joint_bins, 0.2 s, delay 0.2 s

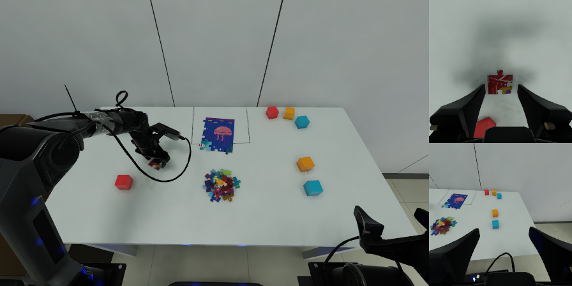R joints -4 -3 -28 -5 63 -2, 106 -334 251, 84 -15 -51, -10 -99 13, 100. L joints -10 118 -74 -2 50 21, 371 226 23, -3 -3 -100, -52 -85 4, 65. Camera 9 0 617, 60 1 -80, 0 -100 -1

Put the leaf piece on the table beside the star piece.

128 128 128 128 128 128 255 114 127 127 129 130 116 168
